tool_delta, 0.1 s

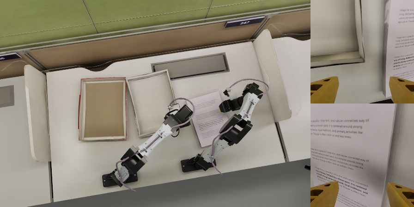R 411 1353 281, -42 91 -7, 87 42 26, 57. L 137 1299 189, 24 96 15, 93 -27 23, 59. Camera 1431, 0 98 22, 100 0 0

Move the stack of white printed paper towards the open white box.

R483516501496497500499 L491536518494496498499
